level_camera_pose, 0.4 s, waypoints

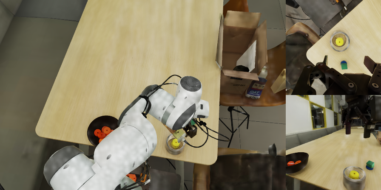R 157 1094 501, 0 100 0, -61 0 79, 88. Camera 1297, 0 85 52, 100 0 0
R539774375500600500439500579088

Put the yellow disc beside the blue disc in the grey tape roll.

R539774375500600500438500579088
